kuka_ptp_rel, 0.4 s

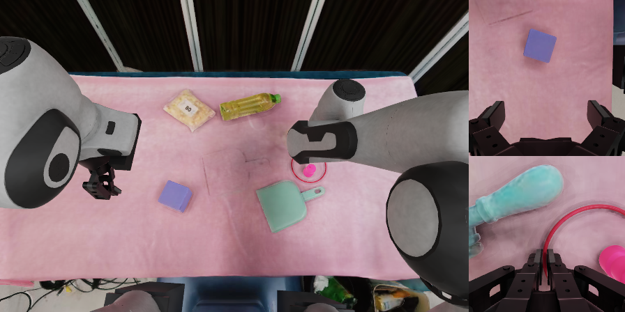R joints -6 25 7 -132 -6 156 51, 522 -230 20, 0 1 -100, -100 -1 0, 5. L joints -1 -40 -1 -154 -1 112 44, 324 240 302, -4 -1 -100, -100 0 4, 85. Camera 159 -7 846, 36 2 -93, 6 -100 0

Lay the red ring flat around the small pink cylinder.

R: PTP_REL {A1 -0.08, A2 -0.08, A3 0.15, A4 -0.07, A5 -0.11, A6 -0.01, A7 0.17}
R: GRIP(0.1)
